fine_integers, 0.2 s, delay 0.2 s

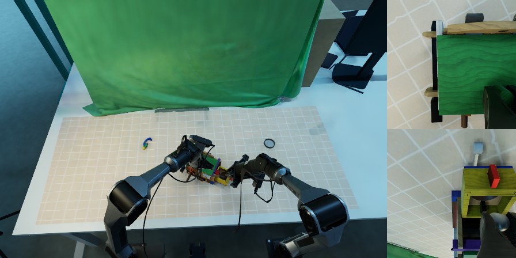R 293 -112 87, 25 45 -86, -89 46 -2, 18. L 327 22 110, 24 -13 -96, -45 -89 1, 14. Camera -112 33 1027, 56 0 -83, -2 -100 -2
29269,-11153,8653,-13776,22637,3565,1757,32728,2238,10954,29655,-6992,4027,1382

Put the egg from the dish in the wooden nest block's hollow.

29253,-11041,8484,-13668,22730,3683,292,32743,2251,10955,29664,-6986,4033,0
